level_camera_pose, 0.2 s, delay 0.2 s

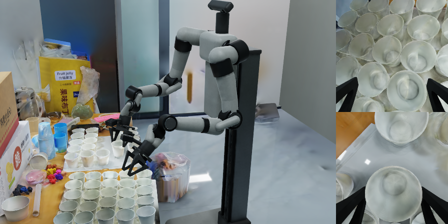R -234 756 1637, -24 91 -35, -82 1 58, 67. L -155 709 1287, -64 64 -42, -35 24 91, 87. Base. Camera 832, 0 34 94, 100 0 0
R441689659476591465418501558067 L461677572436564458465524591087 B500500500

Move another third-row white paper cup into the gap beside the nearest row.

R442690659476591465419501558085 L461677572436564458465524591088
